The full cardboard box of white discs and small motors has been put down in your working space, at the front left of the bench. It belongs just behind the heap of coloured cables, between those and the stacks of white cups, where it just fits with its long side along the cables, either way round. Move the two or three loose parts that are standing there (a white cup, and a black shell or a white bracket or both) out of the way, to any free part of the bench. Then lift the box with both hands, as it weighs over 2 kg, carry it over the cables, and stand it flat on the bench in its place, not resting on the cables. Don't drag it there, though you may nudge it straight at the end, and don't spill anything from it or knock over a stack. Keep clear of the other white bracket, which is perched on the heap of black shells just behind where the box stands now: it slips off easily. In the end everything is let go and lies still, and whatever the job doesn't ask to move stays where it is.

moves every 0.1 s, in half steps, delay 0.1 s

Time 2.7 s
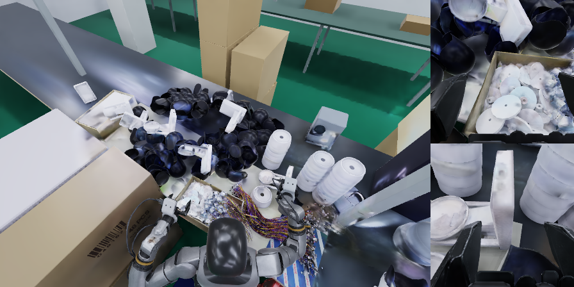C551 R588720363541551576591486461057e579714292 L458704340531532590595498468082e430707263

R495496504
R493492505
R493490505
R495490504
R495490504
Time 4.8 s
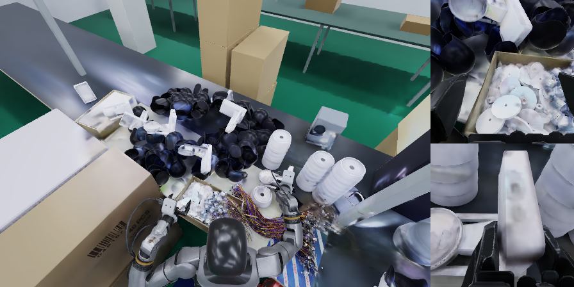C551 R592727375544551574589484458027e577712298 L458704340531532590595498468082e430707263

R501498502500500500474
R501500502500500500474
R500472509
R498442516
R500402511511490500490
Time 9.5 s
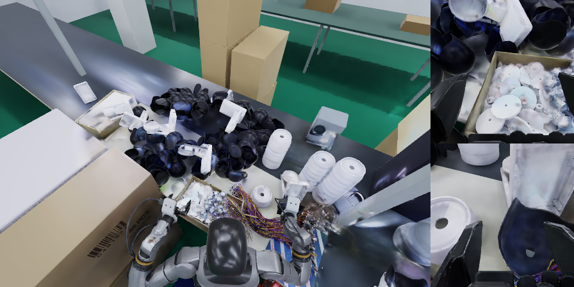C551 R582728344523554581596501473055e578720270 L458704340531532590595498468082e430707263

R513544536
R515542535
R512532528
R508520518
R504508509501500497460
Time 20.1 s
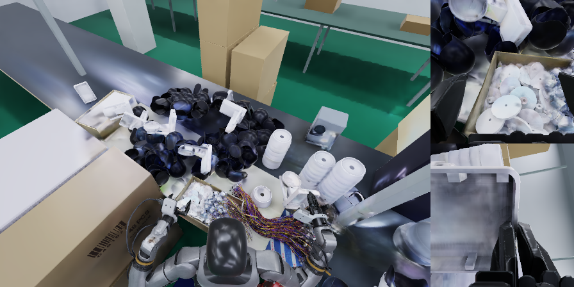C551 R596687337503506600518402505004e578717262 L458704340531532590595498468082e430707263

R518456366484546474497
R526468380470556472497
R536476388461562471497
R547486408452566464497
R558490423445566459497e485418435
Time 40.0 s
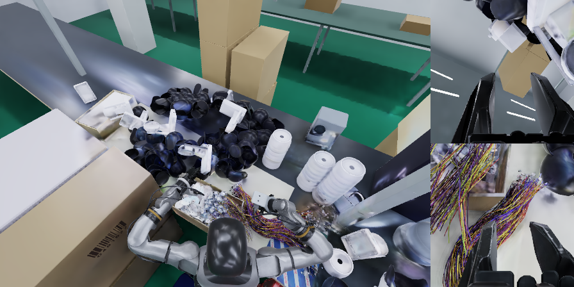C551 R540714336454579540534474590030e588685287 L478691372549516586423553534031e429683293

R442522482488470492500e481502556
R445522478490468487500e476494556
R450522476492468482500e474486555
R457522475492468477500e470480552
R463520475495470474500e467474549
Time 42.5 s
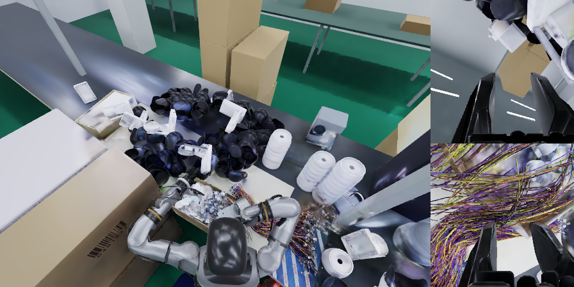C551 R524719328499597523458479588030e562665314 L478691372549516586423553534031e429683294

hold
hold
L492516512498506520500
L487534525496512541500
R502508495502484488500 L466552517486520567500
R503516488501468478500 L447560499478524584500
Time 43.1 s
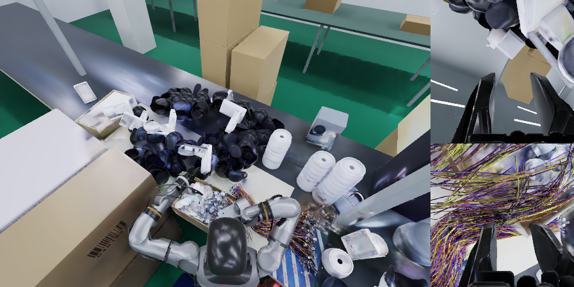C551 R524719328500597523458479588030e561664314 L477694374551524583418542538031e430683295

R503522486503456472500 L425564467472520582500
R504524483502454471500 L416570443466516573500
R504524483502452471500 L410572419471510554493
R504524483502452471500 L414570409477508538493
R504524483502454469500e462480499 L433580416485508520495
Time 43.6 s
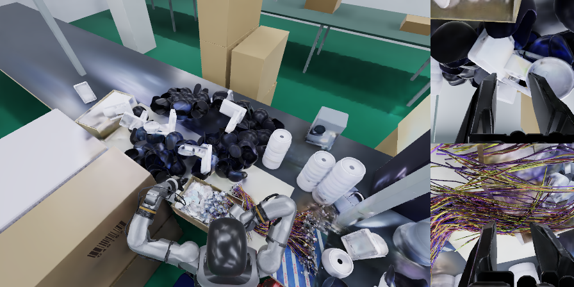C551 R524722326512595528428488569030e556661314 L460708364537563569411504545026e430680293

R504524483502454469500e458480499 L457588431490508507500
R506524484502456469500 L476578456494508501500
R506526484501456471500 L485564471498506501500
R504516489501472482500 L496538486
R505508496499488492500 L497518493
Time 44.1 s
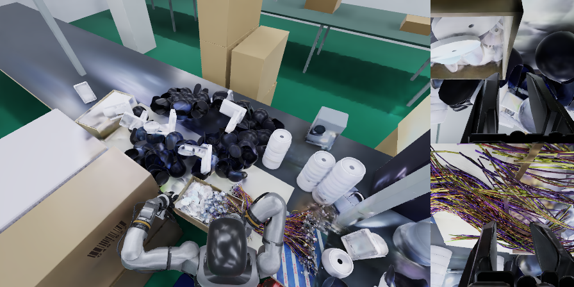C551 R525726323522591536408506540030e547657314 L451724352536569563412502548023e429677281

R504504498 L498506496
L497508497
L497508497
L498508494
L498506496
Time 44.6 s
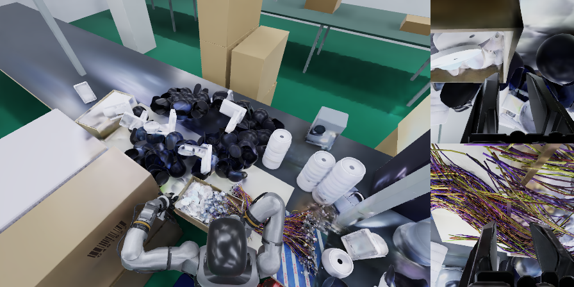C551 R525727323523590537407508537030e546657314 L451725351536569563412501548023e429677281

hold
hold
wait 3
R503520507 L501520506
R506538513 L502540514
R508546518 L501548517
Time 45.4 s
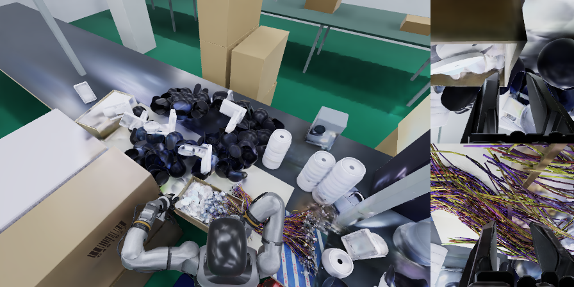C551 R526729323523591536407509537030e545658315 L451728351536570562413503549023e429677282

R510542522 L501544517
R508532518 L499530513
R506522515 L500522511
R502512510 L498512505
R502506506 L498510501
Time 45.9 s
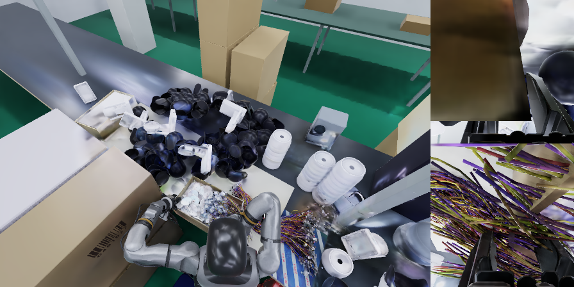C551 R527737326523591536408509537030e544663318 L452736354536569563412502548023e428681286

R501502502502500499470 L499508498497500499477
R500500500500500500470e492492497 L499506498496500500477
R500500500500500500485e492492497 L492506501497498503491
R496500500500500500492 L490506502500496504494
R496500500500500500492 L490504502500496504494
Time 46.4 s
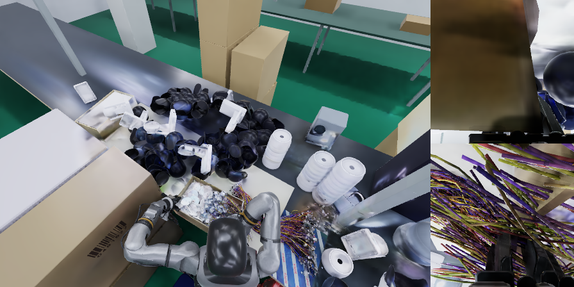C551 R528738326523590536408509537009e543663318 L453736354539568561414504550007e428681287

R496500502501500502492 L490504502500496504494
L490506502500496504494
L490504502500496504494
L490504502500496504494
L490504502
L490504502
L490504502
L490504502
L490504502
R495484498 L491488500499498503494
R492466497500500500492 L492470497499500498494
R473440492 L473444492
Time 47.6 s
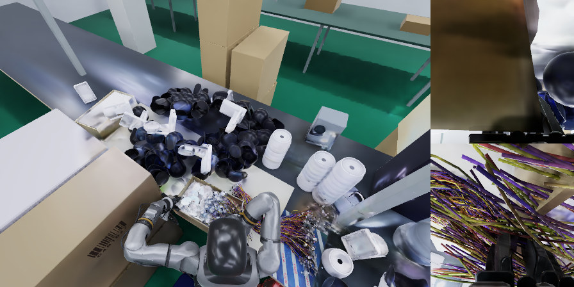C551 R527737326523591535407509537009e544662318 L453736353539569561414505550007e428681286

R457418497504500498492 L456422493
R463404514504502500493 L459396507506496499494
R477396527505502502493 L475374524513496501494
R521408539505496502493 L514384518514490503494
R552426540503486503493 L541398504515484504494
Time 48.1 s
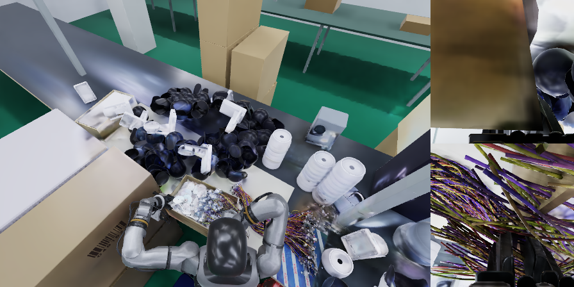C551 R522722326521592533406509532008e549654310 L446724350537574556412509547007e429677282

R585448535504482500494 L570422489514480503494
R595466528505480496494e607518430 L583438481512480503494
R601478522507482495494e592528425 L592452482514482503494
R603482521508484494494 L596460485516484502494
R604482518508488494494 L598462490517488499493
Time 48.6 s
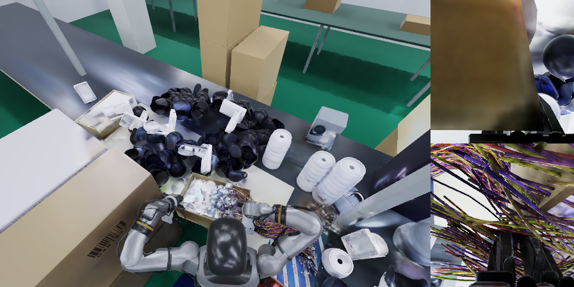C551 R540714331513593534402506520007e573658296 L462715345527575560407505535008e430675281

R606482517510492493494 L602462495516490497493
R606480508510496493494 L605462496514494496493
R606480502508498494494 L603464497514494496493
R601478491507500495494 L602464493511498495493
R599478483505502496494 L599466492509498496493
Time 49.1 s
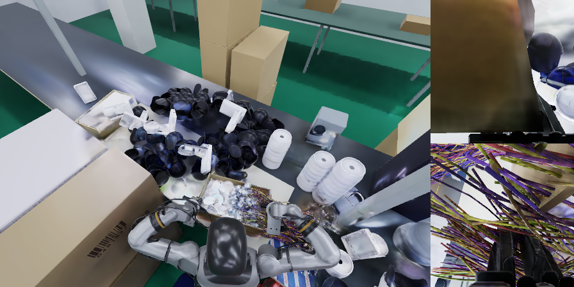C551 R563713330511592537402505517008e585669280 L485712342524572565406501534008e431683297

R597482477502506495494 L597478497505502496493
R595482478503508492493 L597488503502506495493e576488585
R591484482503514492493 L596494519504510494493e571480563
R589486483503518492493 L598496529506514493493
R586484487505520491493 L599496542506516493493
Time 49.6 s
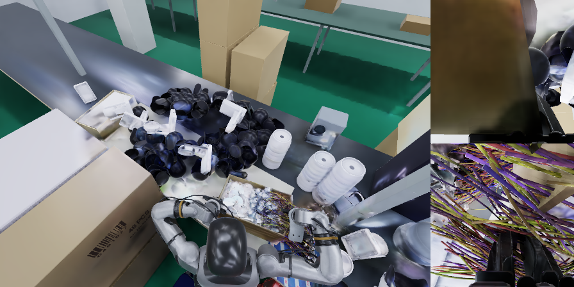C551 R584713323515593534403507524008e586677270 L507712341529573562409503540008e446686319

R580482489506522493493 L597490547508518492493
R569478507508522492493e497484503 L586482563510520493493e561472524
R560476522510522493493e497476514 L578474575511518495493e555468517
R550470546514518492493 L568466591515516495494
R549466562516516491493 L561460600515512495494
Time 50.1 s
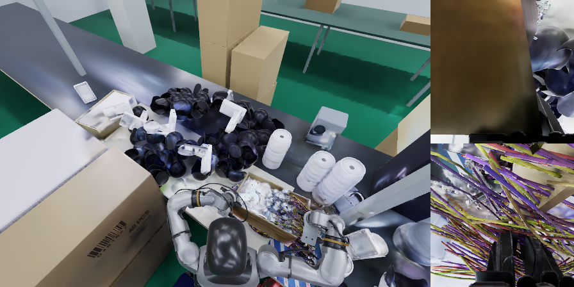C551 R600714320522593529409509540008e586676270 L527715351541573554417506555008e461685326

R547474573515512494493 L555460602516510497493
R550482574514514496493 L556462600515508500493
R552482575512508497494 L553464588515502500493
R552480575512504497494 L548462580514498498493
R546478571513500494494 L536462567514494496493
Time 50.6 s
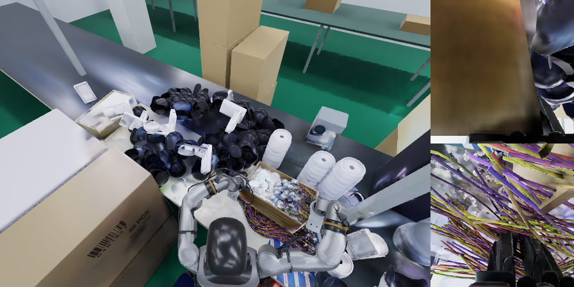C551 R610714331525593528412509547007e585670281 L540715368546573551422505562008e477682327

R540478568513498494494 L527464558514492496493
R530480563513496494494 L514464548514490496493
R526484561513496494494 L507466547514488496493
R517482545512496493494 L504462533514492496493
R512478532512498493494 L502458525515494495493
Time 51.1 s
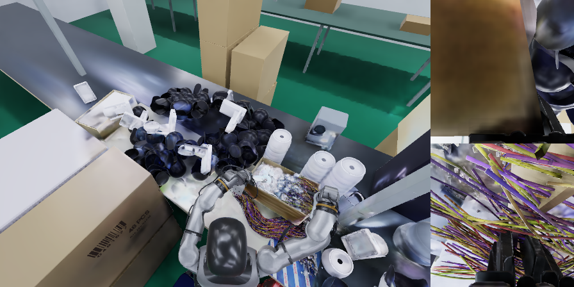C551 R616715340524593528412509546007e581667294 L545718375544574551420507559008e490681325

R509476525512498493494 L501454522516496497493
R508478523512498493494 L502454521516498497493
R508478523512498493494 L502454521516496497493
R508478523512498493494 L500454520517496499493
R506480519509498492494 L501460517514496498493
